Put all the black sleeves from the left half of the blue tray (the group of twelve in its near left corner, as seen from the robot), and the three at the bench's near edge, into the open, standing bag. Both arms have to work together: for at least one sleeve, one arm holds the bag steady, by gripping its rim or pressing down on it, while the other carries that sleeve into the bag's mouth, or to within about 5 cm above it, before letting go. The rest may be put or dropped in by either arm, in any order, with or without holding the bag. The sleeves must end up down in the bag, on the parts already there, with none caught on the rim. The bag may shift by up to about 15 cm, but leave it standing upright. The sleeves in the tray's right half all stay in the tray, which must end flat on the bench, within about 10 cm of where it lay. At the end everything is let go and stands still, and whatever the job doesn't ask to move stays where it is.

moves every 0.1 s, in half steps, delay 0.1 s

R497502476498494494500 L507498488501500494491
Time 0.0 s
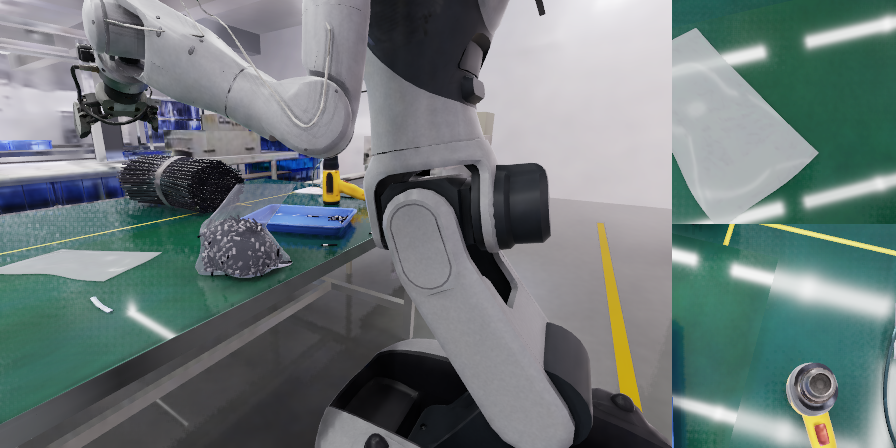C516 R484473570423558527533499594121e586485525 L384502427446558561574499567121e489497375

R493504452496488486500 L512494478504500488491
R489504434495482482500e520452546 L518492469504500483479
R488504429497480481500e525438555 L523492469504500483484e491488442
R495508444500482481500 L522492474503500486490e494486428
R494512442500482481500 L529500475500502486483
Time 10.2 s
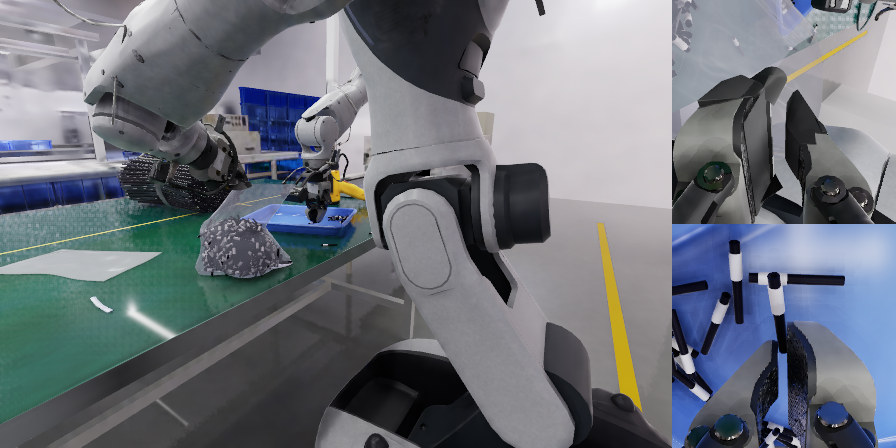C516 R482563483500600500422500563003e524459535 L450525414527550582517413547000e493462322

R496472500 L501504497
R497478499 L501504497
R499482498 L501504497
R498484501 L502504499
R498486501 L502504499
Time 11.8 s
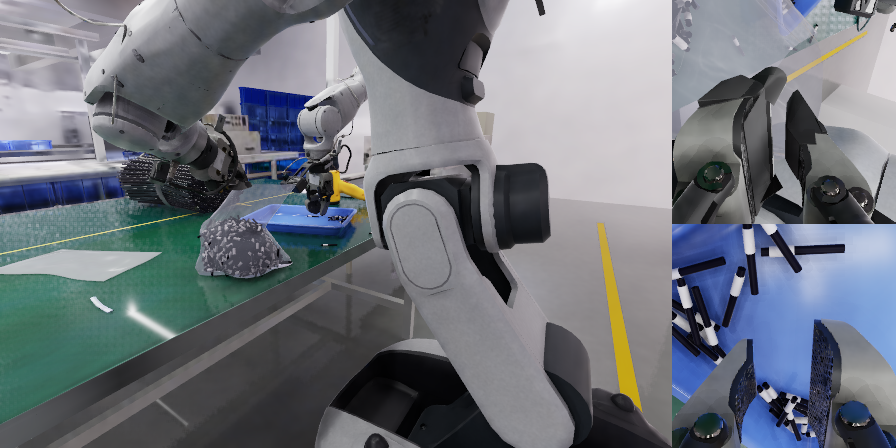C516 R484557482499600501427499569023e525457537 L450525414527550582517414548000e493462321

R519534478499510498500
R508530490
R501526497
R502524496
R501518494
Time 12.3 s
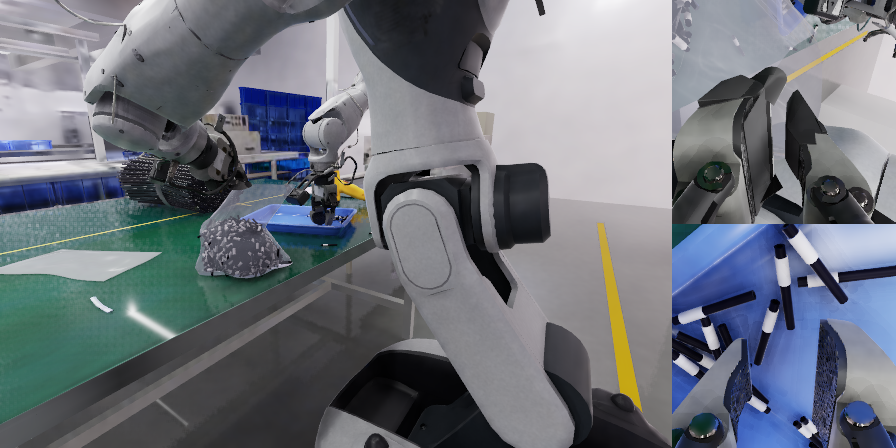C516 R487565479500600501434499575028e526463534 L450525414527550582517414548000e493462321

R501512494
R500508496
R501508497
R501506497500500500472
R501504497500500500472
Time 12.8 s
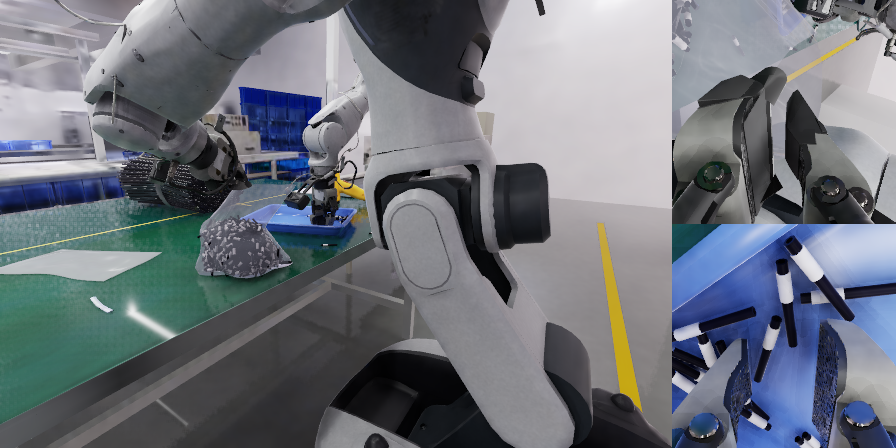C516 R487568479500600501434500575023e526464533 L450525414527550582517414548000e493462321

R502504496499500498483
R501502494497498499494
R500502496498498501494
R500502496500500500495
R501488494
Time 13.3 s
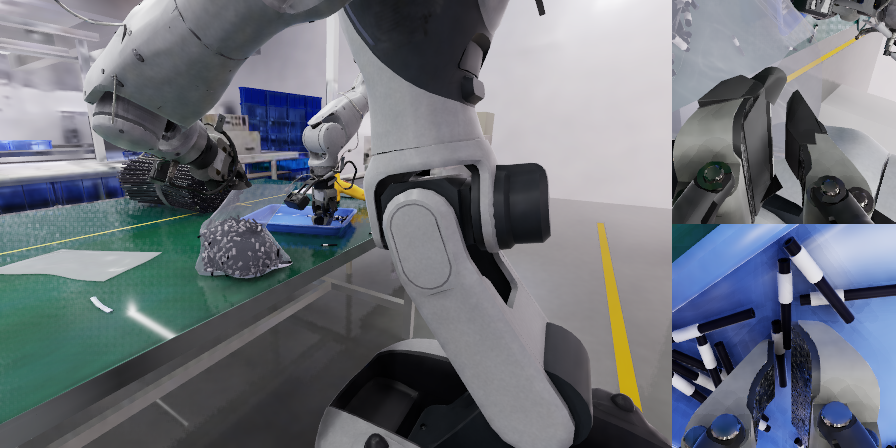C516 R487568479500600501434500575007e526464533 L450525414527550582517414548000e493462321

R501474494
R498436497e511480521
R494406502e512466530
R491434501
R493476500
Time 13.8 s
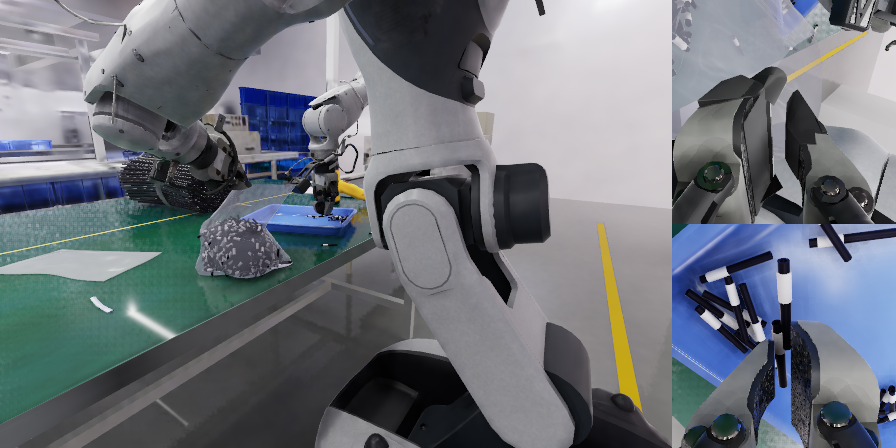C516 R488556478501600501434500575006e527460536 L450525414527550582517414548000e493462321

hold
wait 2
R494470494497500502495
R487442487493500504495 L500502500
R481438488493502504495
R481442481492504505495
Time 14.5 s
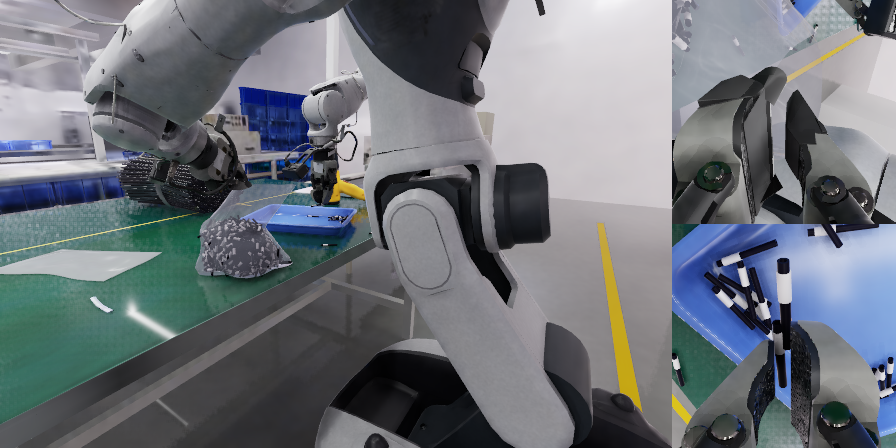C516 R487548476500600498434502575006e528457538 L450525414527550582517414548000e493462321

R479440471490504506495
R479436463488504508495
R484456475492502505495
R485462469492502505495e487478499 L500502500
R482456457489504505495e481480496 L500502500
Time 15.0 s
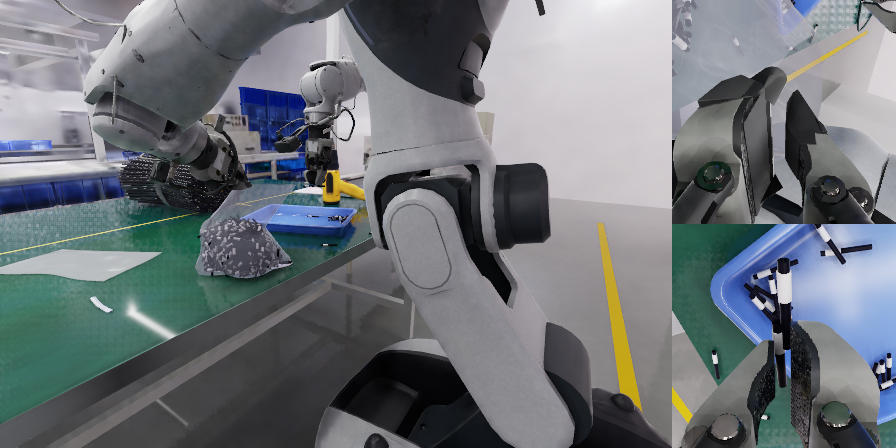C516 R483535470495599490436505577006e528454540 L450525414527550582517414548000e493462321

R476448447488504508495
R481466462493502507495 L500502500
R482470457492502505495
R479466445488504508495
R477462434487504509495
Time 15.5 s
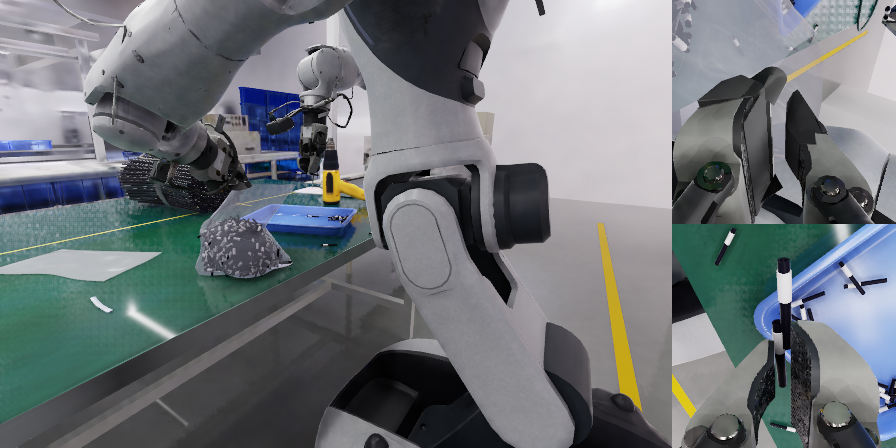C516 R479525459490598482440509579006e523451537 L450525414527550582517414547000e493462322

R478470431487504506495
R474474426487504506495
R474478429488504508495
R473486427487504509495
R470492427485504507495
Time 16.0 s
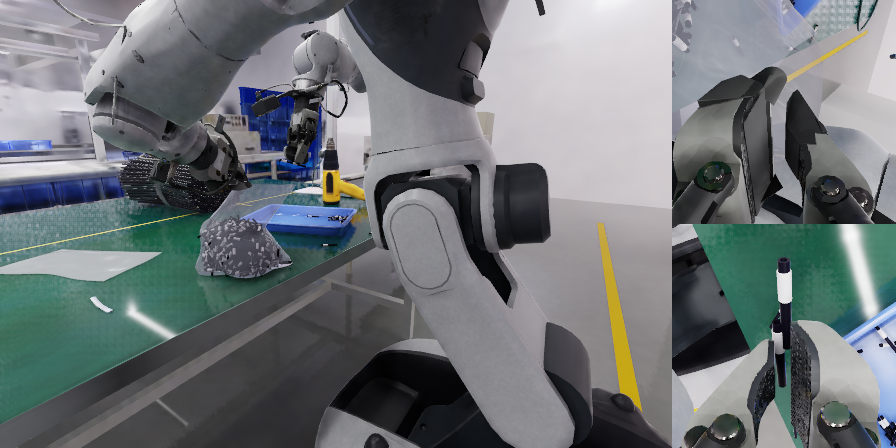C516 R473519445484595474443513581006e518454532 L450525414527550582517414547000e493462322

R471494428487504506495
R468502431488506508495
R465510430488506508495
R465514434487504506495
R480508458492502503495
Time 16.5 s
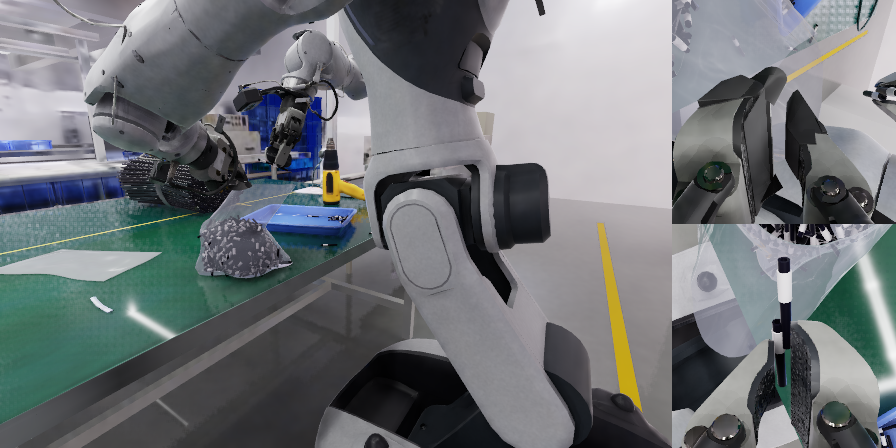C516 R464519427475590464446518582006e513460521 L450525414527550582517414547000e493462322

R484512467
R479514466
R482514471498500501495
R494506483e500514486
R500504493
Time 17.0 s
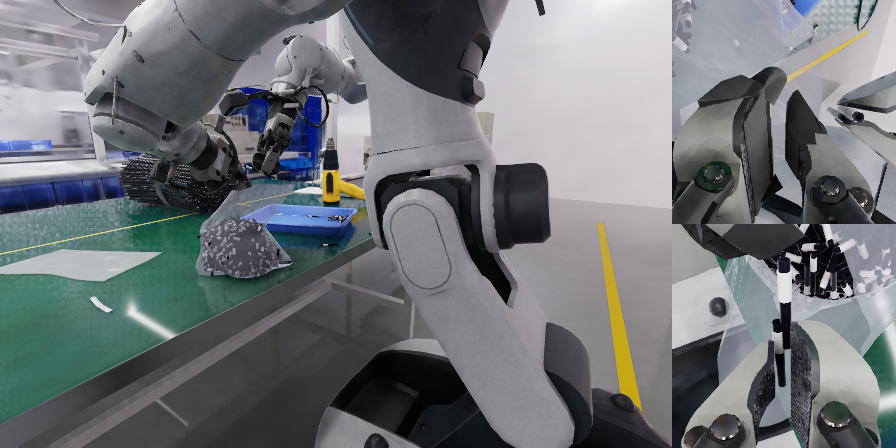C516 R459522420474589462447519582006e510463515 L450525414527550582517414547000e493462322

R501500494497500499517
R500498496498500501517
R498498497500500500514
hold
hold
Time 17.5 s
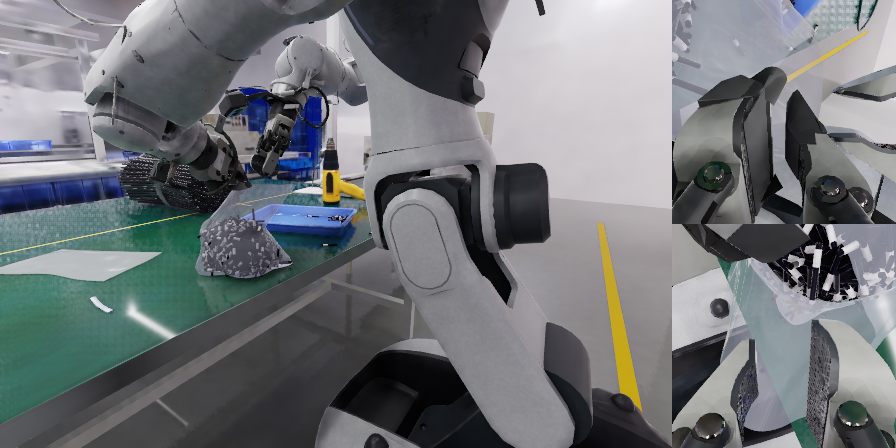C516 R459522420474589462447520582022e511464514 L450525414527550582517414547000e493462322

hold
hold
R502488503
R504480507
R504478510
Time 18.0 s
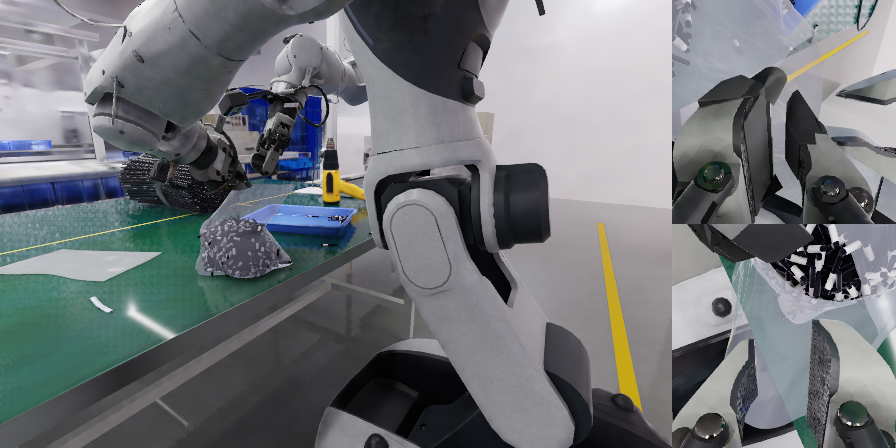C516 R459521419474589461447520582022e510464514 L450525414527550582517414547000e493462322

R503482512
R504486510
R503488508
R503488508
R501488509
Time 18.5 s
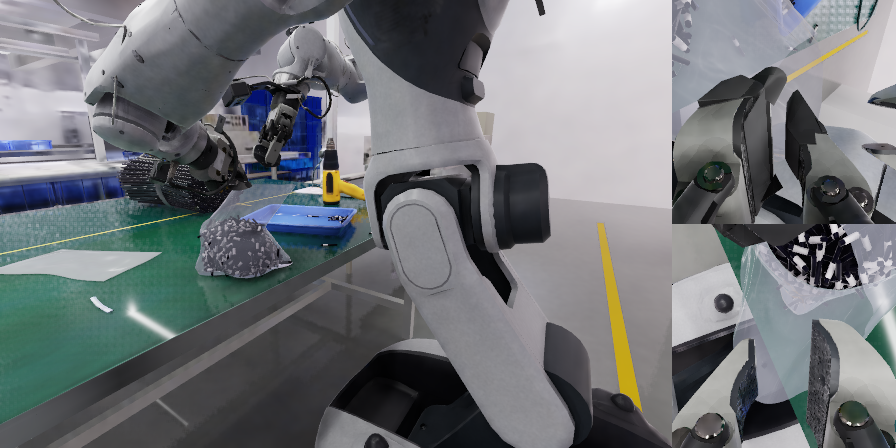C516 R461517421474589461446520582022e510462516 L450525414527550582517414547000e493462322

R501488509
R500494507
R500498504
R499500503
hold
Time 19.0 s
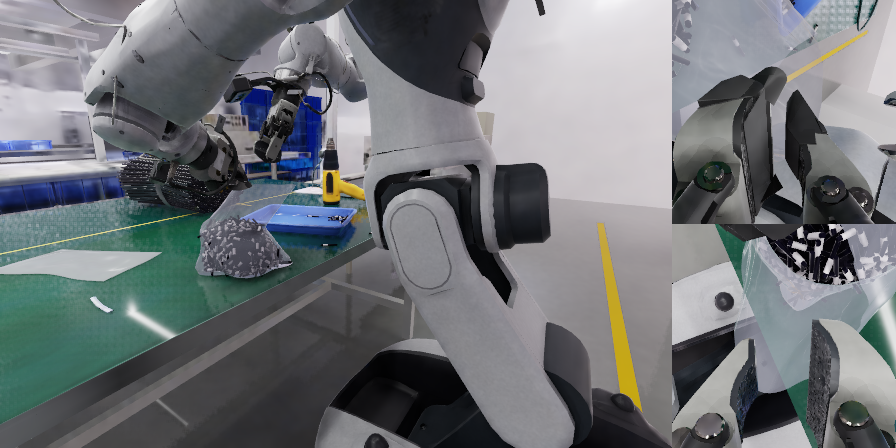C516 R461515422474588461446520582022e511461518 L450525414527550582517414547000e493462322

hold
R515502528502496499500
R532504553503492498500
R523504544503494498500
R523510544508490497509
R532514553511480495509
R535516566513478494506
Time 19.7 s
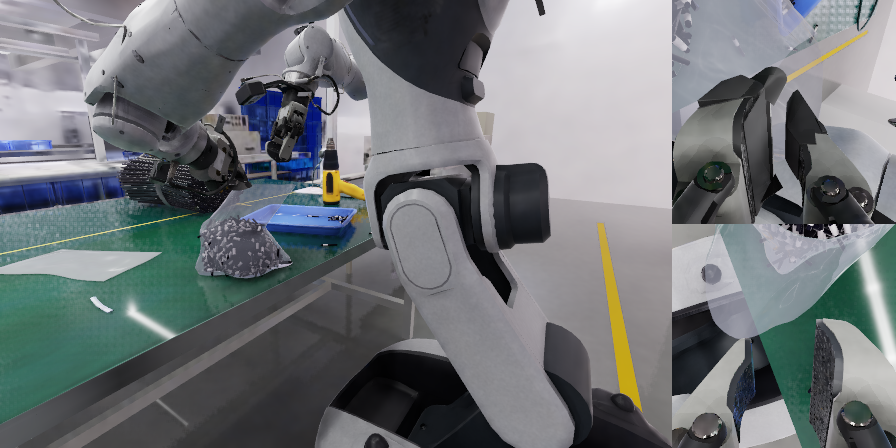C516 R467516431479590463440518578027e515459525 L450525414527550582517414547000e493462322

R532518569513480494507
R532524569513480494506
R531526568513480494500
R529528564514480496506
R529532564515478498506
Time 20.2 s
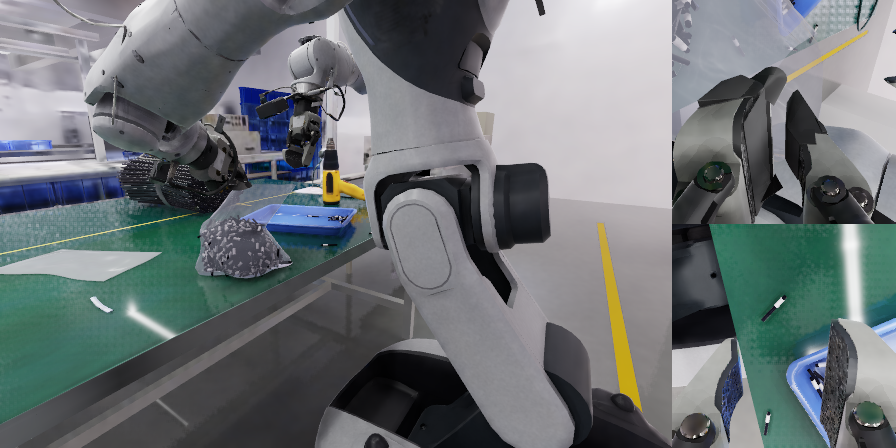C516 R475521447490595469427514566037e520454533 L450525414527550582517414547000e493462322

R531532563514480496500
R530536562512480497506
R529542560513478499505
R529544557515480498500
R528546551515480498500
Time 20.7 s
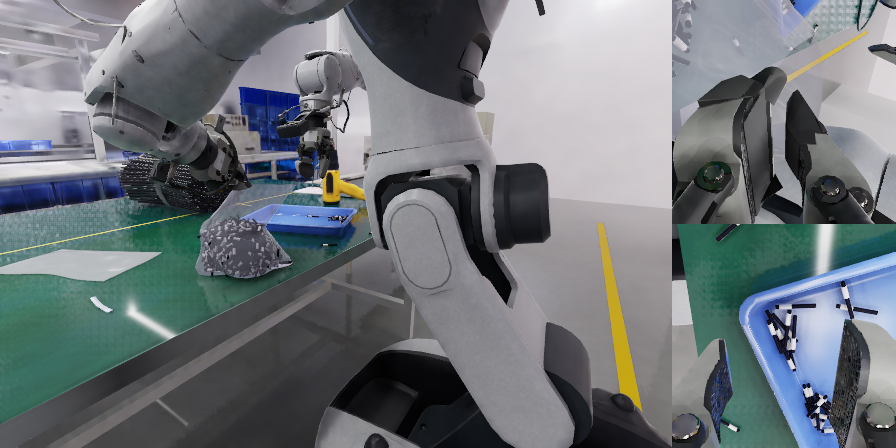C516 R482530461497598480415508552046e525452539 L450525414527550582517414547000e493462322

R527552549513480499500
R527554547513480499500
R526560540513480499500
R525564532513480499500
R525562524513482499500
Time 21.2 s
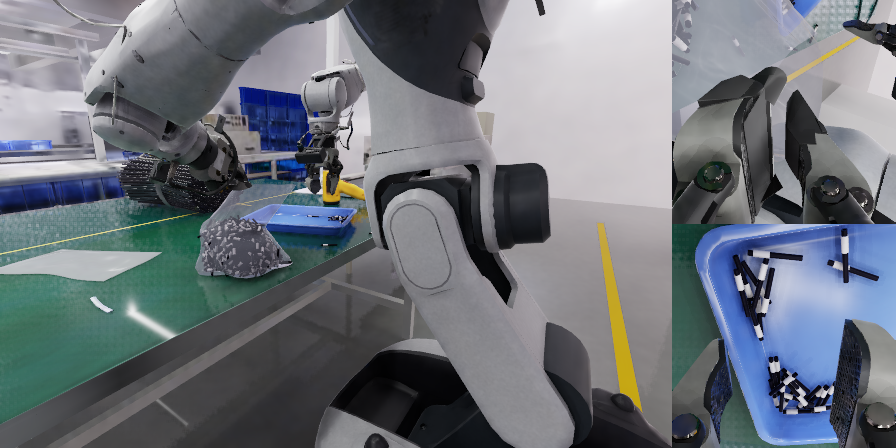C516 R487541471499600490407503538046e527451540 L450525414527550582517414547000e493462322

R517540513508488497500
R514536503503492498500
R507536500503492501500
R513536499504492500500
R511530498502494499500
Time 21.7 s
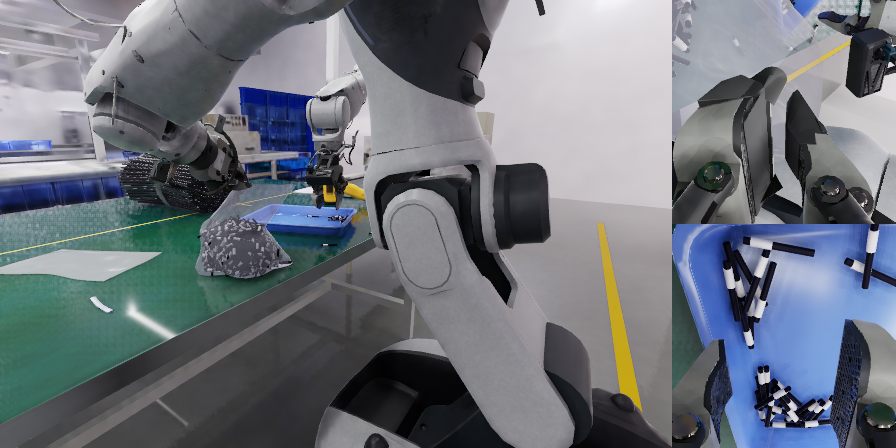C516 R490553475500600498404501528046e526455538 L450525414527550582517414547000e493462322

R508524497502496499500
R507520500
R506516498
R504516500502498499500
R504516500502496499500
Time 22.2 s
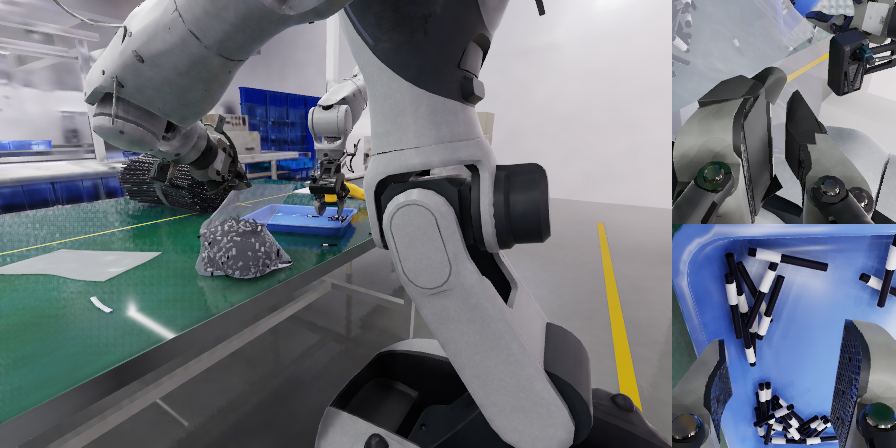C516 R492558476500600499403500526046e525457536 L450525414527550582517414547000e493462322

R505516497
R506514498502496499500
R505508497
R503504498
R503502498
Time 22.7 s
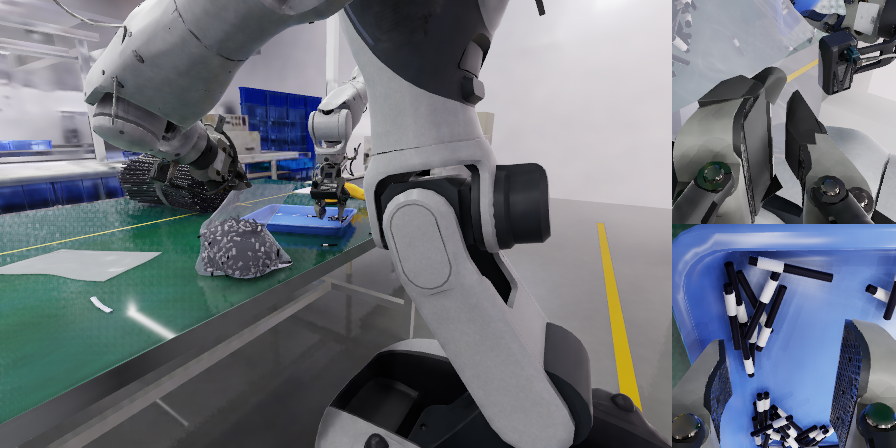C516 R492560476500600500403500524046e524458535 L450525414527550582517414547000e493462322

R503502498
R503502498
hold
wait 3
R501508509500500500507
R502516518500500500508
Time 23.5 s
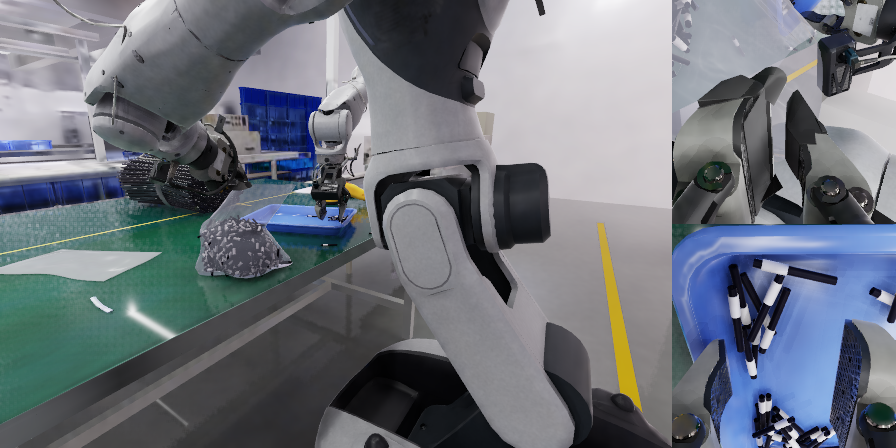C516 R492560475500600500403500523047e524458535 L450525414527550582517414547000e493462322

R504520514500502500505
R504518507
R501516502
R499516503
R500514500
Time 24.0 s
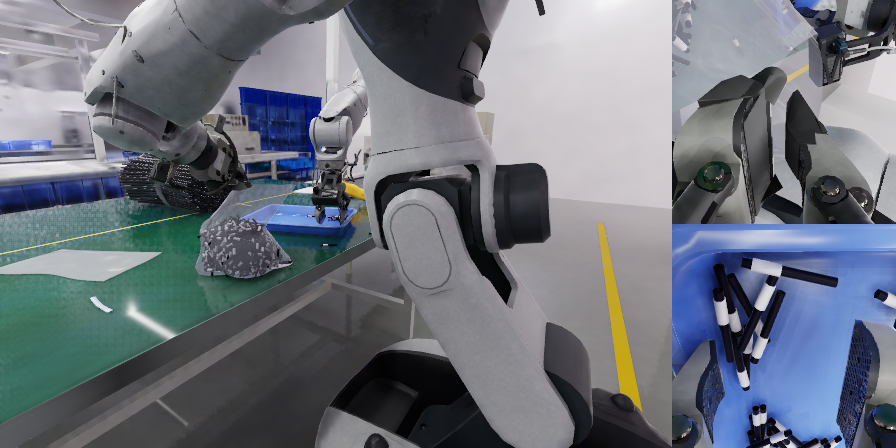C516 R492564478500600501403500524053e525460535 L450525414527550582517414547000e493462322

R502512499
R502512499
R502510499
R502510499
R502508499
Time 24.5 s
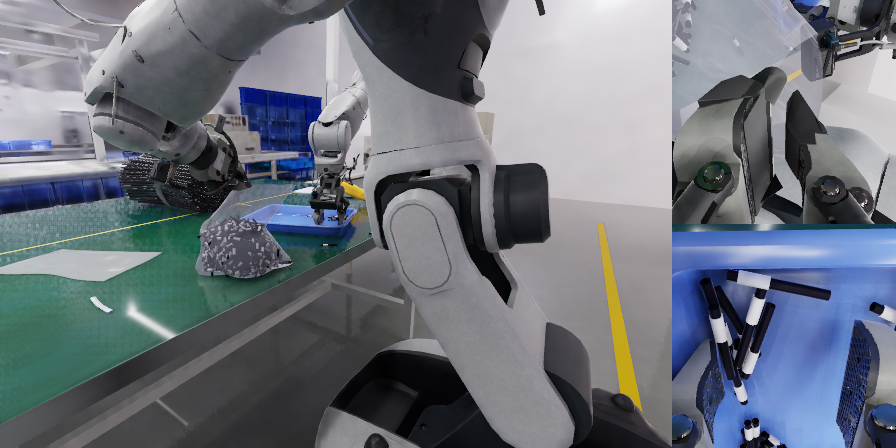C516 R491567478500600501403500524053e525461534 L450525414527550582517414547000e493462322

R503508498
R503508498
R503506498500500500460
R505506497500500500460
R503502501498502501460
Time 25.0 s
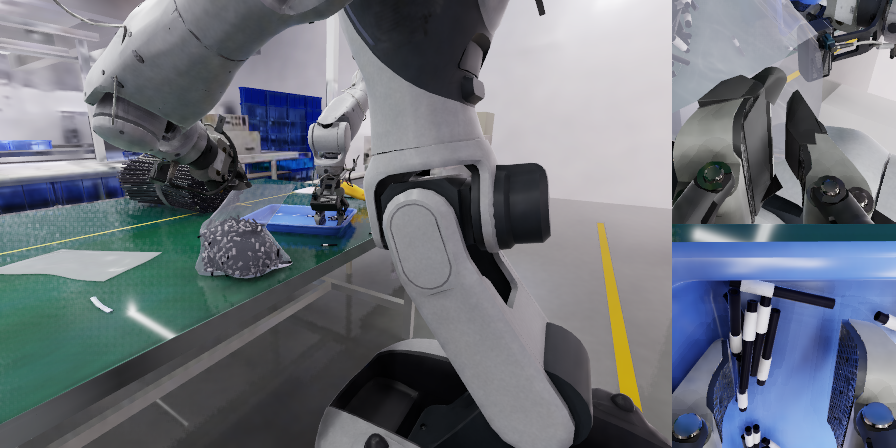C516 R492567478500600501403500523034e525461534 L450525414527550582517414547000e493462322

R503500501498502501477
R502500503500502500490
R499500503500500500490
R498498501500500500491
R500486500
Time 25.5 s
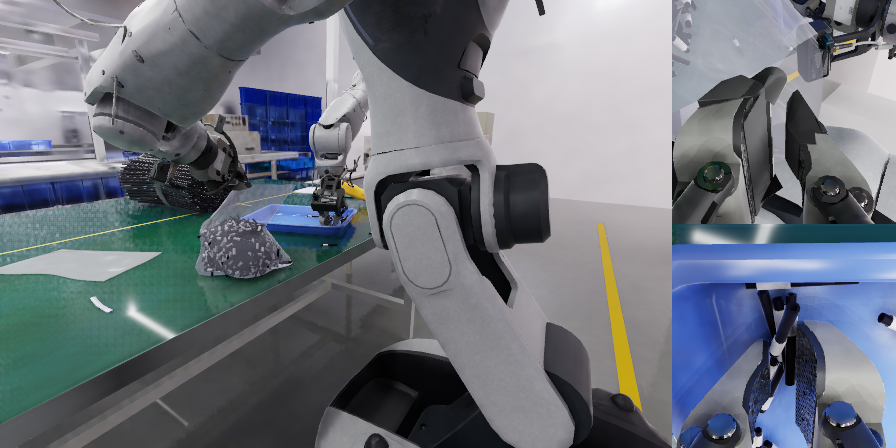C516 R492568478500600500403500523011e525461534 L450525414527550582517414547000e493462322

R498472501
R497434502
R495402503
R489430502e514476522
R489474502e511498510
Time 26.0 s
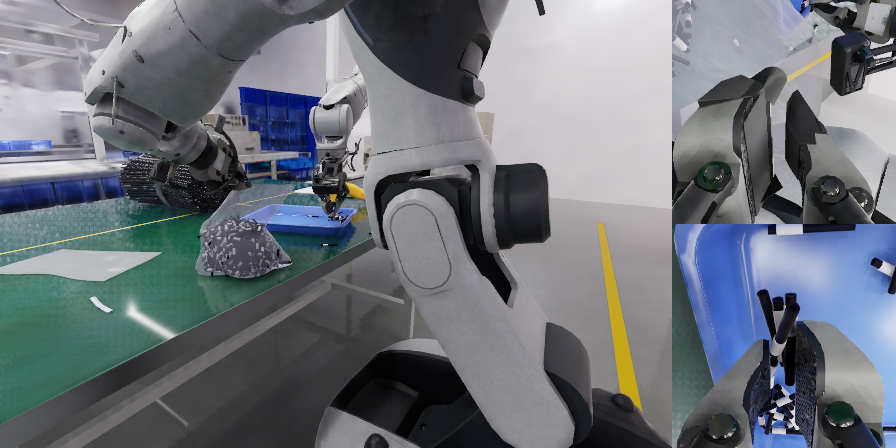C516 R492555477501600501403500523010e526456537 L450525414527550582517414547000e493462322

hold
hold
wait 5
R491468494497506499491
R484434486494510499491
R467412471487520501491
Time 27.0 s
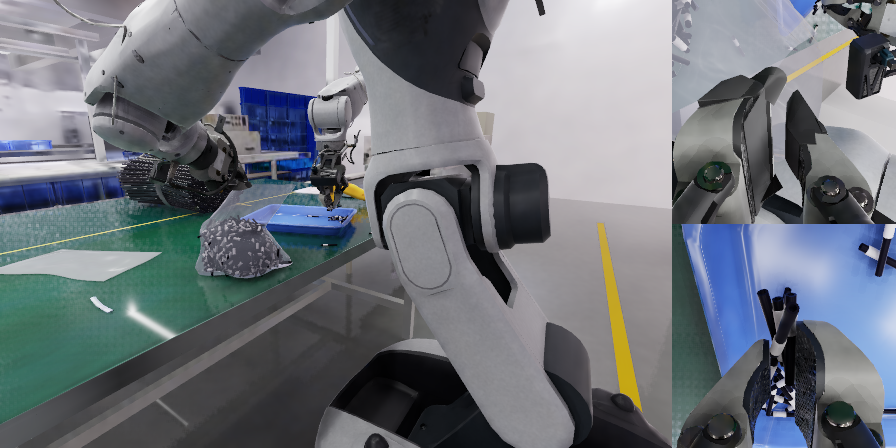C516 R492550476502600499403502526010e527455539 L450525414527550582517414547000e493462322

R463408460482528502491
R461414446482530502491
R460422438482530502491
R461432428481528503491
R462440425482526505491e471490481
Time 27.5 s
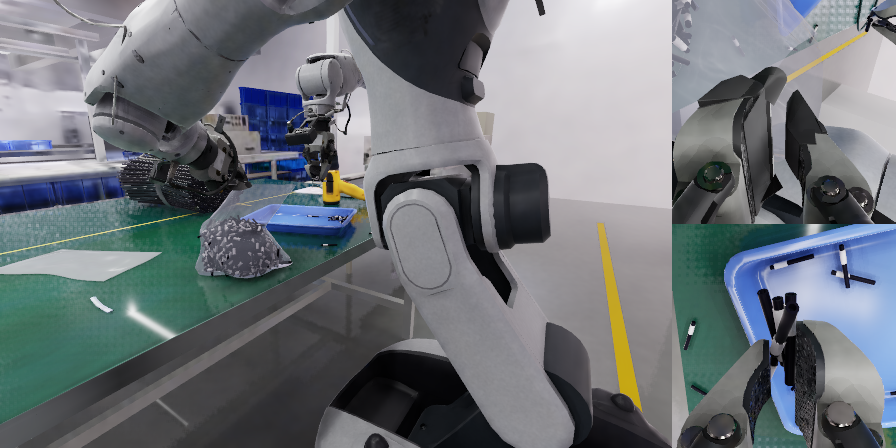C516 R484530464499599484413507549010e525451539 L450525414527550582517414547000e493462322

R467454426483524504491e468492475
R466464432486520504491
R472474444489516505491
R472480442489518505491
R470482434488520503491
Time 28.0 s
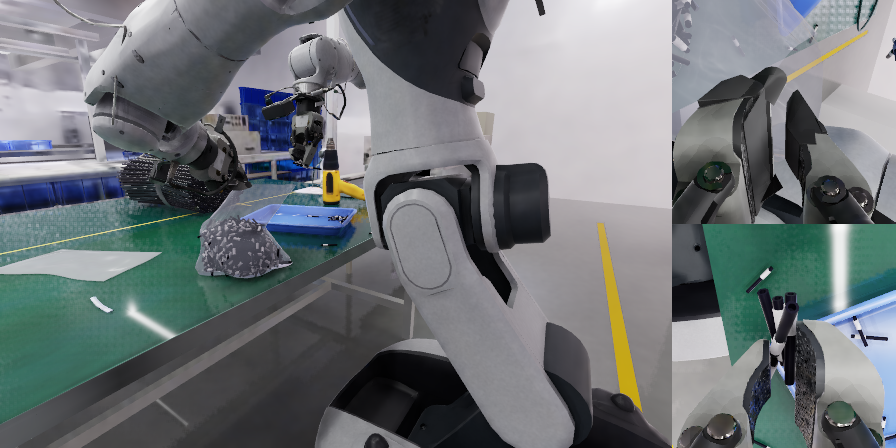C516 R476520449491596472424512564010e519451534 L450525414527550582517414547000e493462322

R473484439488518503491
R470492438488518503491
R466498436489520505491
R470498438489518505491
R470506438489518505491
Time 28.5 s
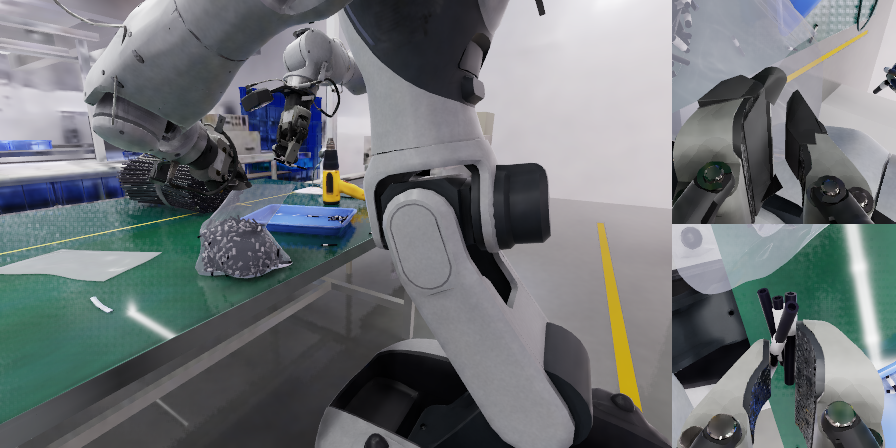C516 R468518434482592465436516575010e514456526 L450525414527550582517414547000e493462322

R463514438489520505491
R469514444489518505491
R474516452492510503491
R478516462
R484512475
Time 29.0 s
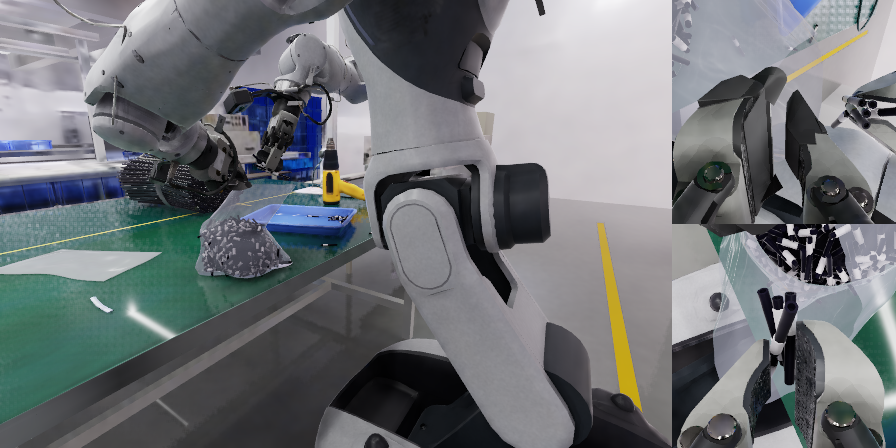C516 R460521422474588461447520582010e511463517 L450525414527550582517414547000e493462322

R494506487
R500502496
R501502497501500502517
R501502497501500502517
R501500497500500500514
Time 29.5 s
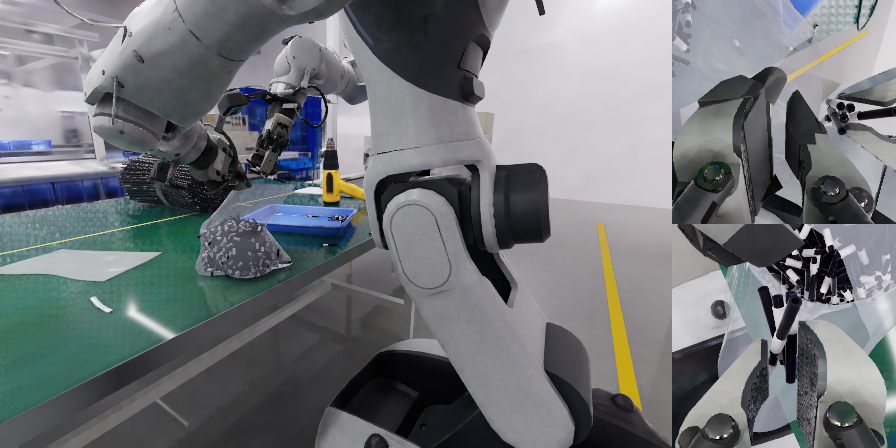C516 R458522420474588461447520582018e510464515 L450525414527550582517414547000e493462322

hold
hold
hold
hold
R506472510
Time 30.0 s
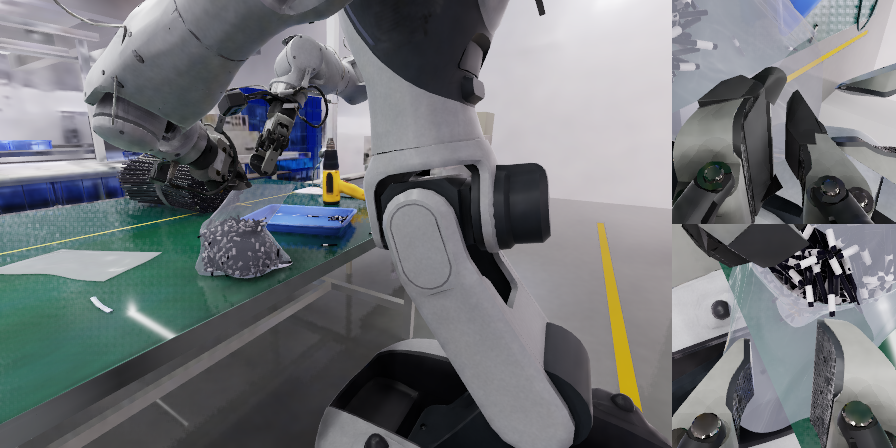C516 R459522420474588461447520582026e510463515 L450525414527550582517414547000e493462322

R513444520
R505454518e505490518
R498484511e504502507
hold
hold
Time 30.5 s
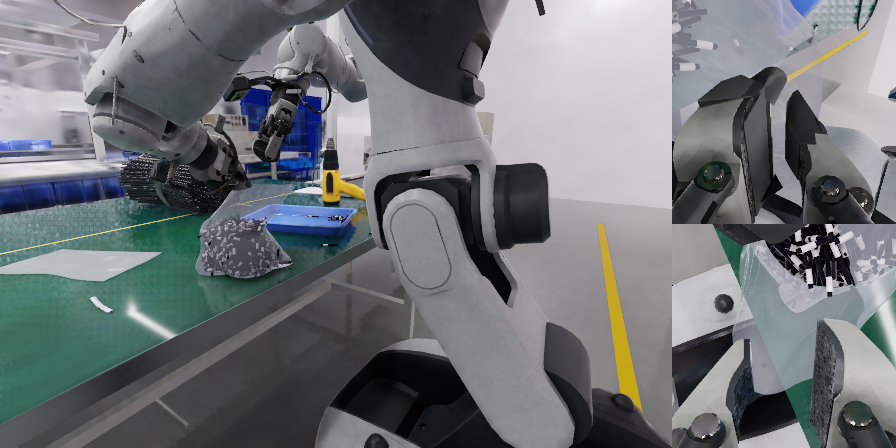C516 R460515422474588461447520582026e511462518 L450525414527550582517414547000e493462322

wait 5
R512500519502494499500
R523502540502490499500
R522504553506480498500
R519506552510470496500
R513508551510464496500
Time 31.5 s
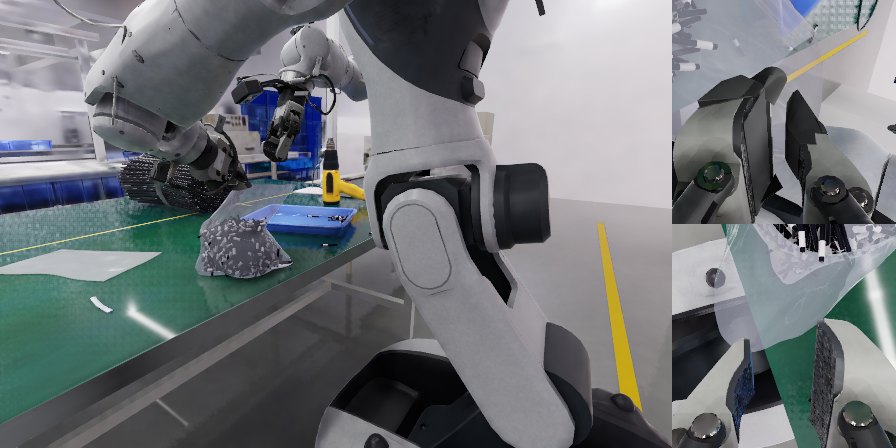C516 R464515427478589460440520577026e514461522 L450525414527550582517414547000e493462322

R510510553511464498500
R508514557511466498500
R508514554511466498500
R508516554511468498496
R507516552510466501500
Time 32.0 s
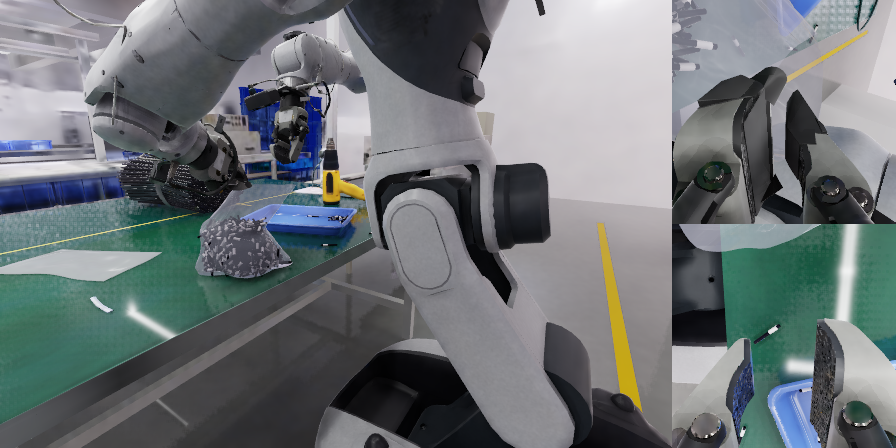C516 R469518439494592462417516553026e515454528 L450525414527550582517414547000e493462322

R506518553510466501500
R504518554512466500500
R503520553510466501500
R503520550511464502500
R503522550511466502500e496472505
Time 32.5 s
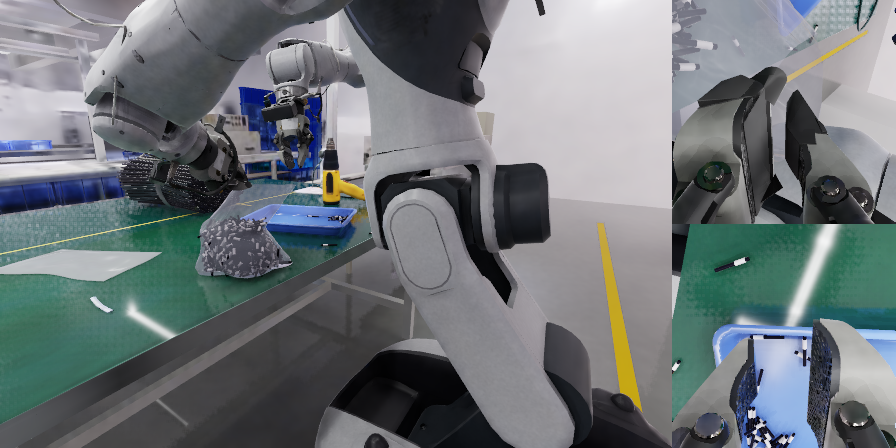C516 R471522451505595469404513524023e516450531 L450525414527550582517414547000e493462322

R502524548511466502500e496474505
R501526549510464505500
R503526546509464504500
R503528546509466504495
R501530547508466505495
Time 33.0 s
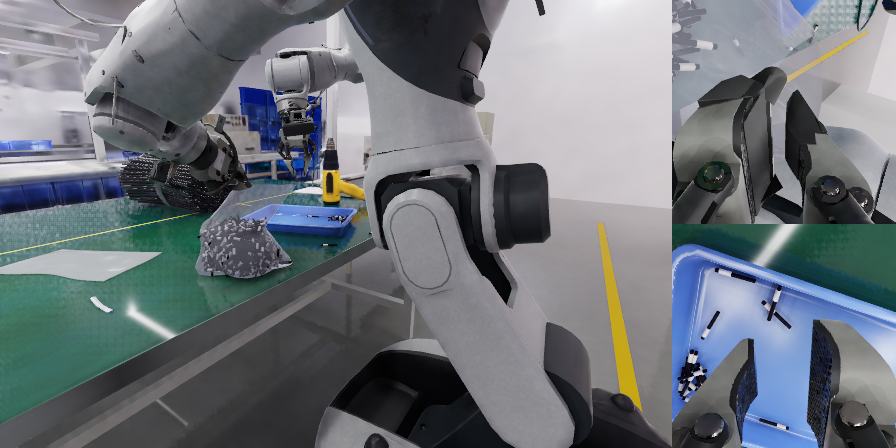C516 R472529463511598481401509489022e516447532 L450525414527550582517414547000e493462322

R505532542508464505500
R507536541508466505500e503498505
R508538535506466506500e487460499
R504538540508464505500
R502536541509462506500
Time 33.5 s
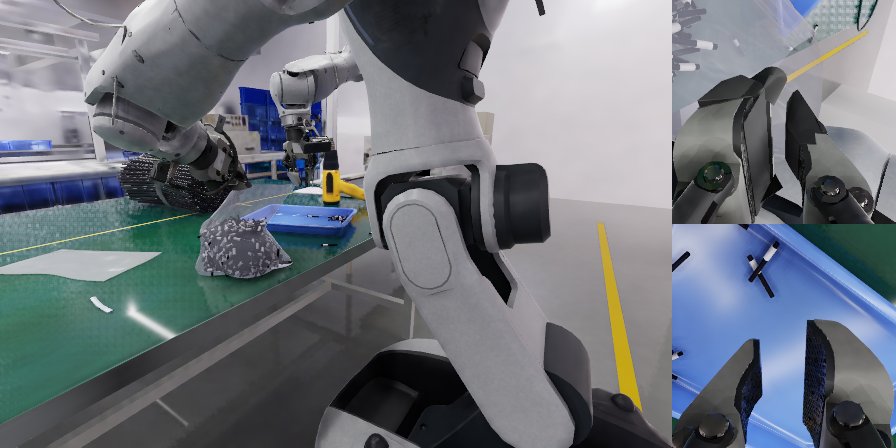C516 R474537472510599490409505458018e516445533 L450525414527550582517414547000e493462322

R502538537510462508500
R505542530507462507500e486484490
R507544522506464506500e487488487
R504546521505464508500
R502544515505466508500
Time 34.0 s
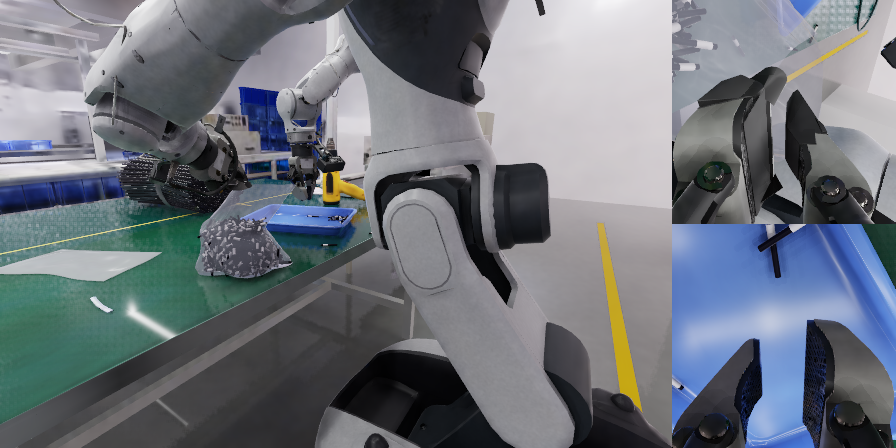C516 R474548479505600498428502430018e512439530 L450525414527550582517414547000e493462322

R505530508502478503500e478478476
R506526501501488502500e473474469
R498520508504490502500
R500522504503492501500
R498518501501494502500
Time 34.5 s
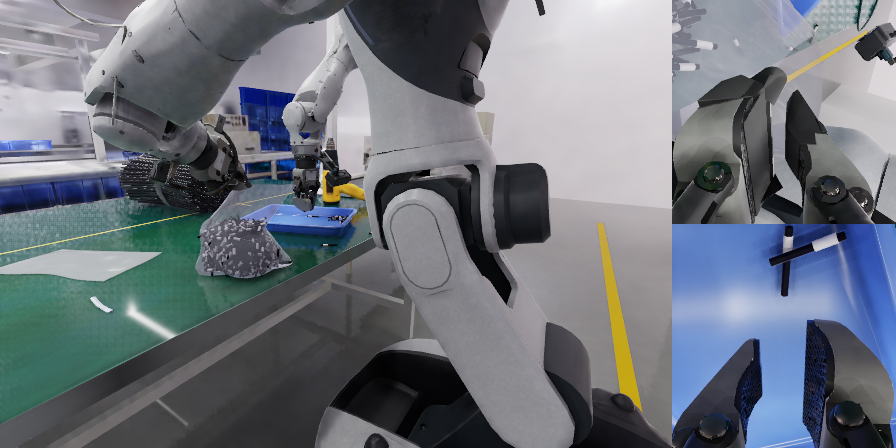C516 R475555481501600500440501420018e508436526 L450525414527550582517414547000e493462322

R502516499e481484474
R502514499501496502500e479478471
R497510507504492502500
R498512504501494502500
R499512503
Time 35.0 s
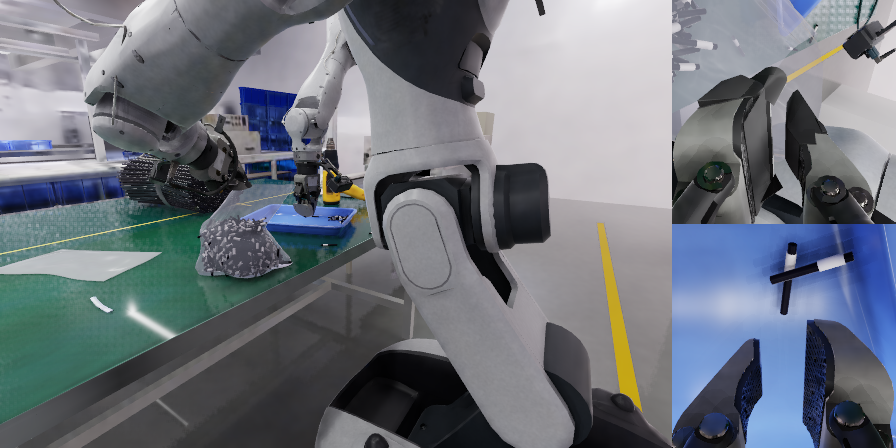C516 R475559481500600500444500417018e505435522 L450525414527550582517414547000e493462322

R500508500e491494487
Re491492487
R497498502
R495498503
R497498502
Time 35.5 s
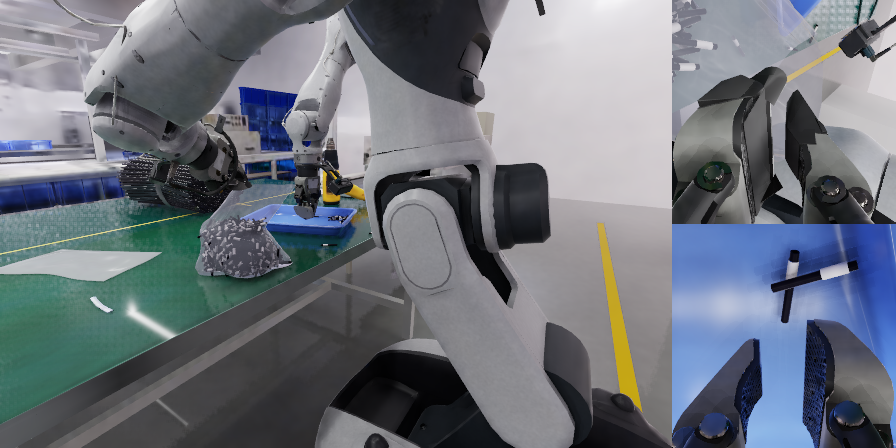C516 R476560481500600500444500417018e505435520 L450525414527550582517414547000e493462322

hold
hold
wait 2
R502520499500490500500
R503538498500480500500
R505538497502484499500
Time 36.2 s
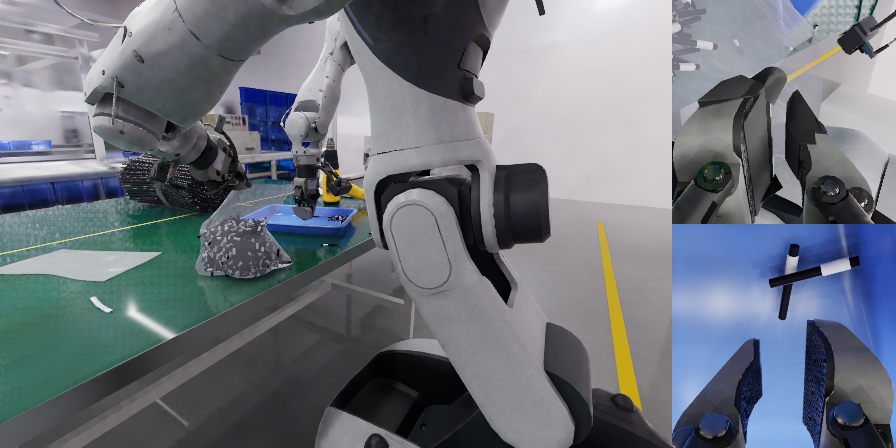C516 R475561481499600500446500416018e504435520 L450525414527550582517414547000e493462322

R505528497
R502518496
R503512498
R503510498
R503510498
